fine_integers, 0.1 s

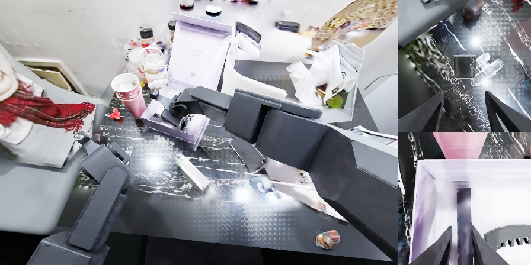R 618 148 40, 21 52 -83, 93 -38 -1, 25. L 415 297 84, 30 32 -90, 75 -66 2, 54. Base. Camera 219 25 614, 50 0 -87, -1 -100 0
61757,14817,4000,-22628,-15146,-6893,2460,41490,29734,8351,-26437,-12000,-6263,5431,0,0,0

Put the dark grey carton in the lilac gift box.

61691,14846,3906,-22620,-15239,-6876,2516,42026,30210,6815,-26502,-11773,-6322,5498,0,0,3
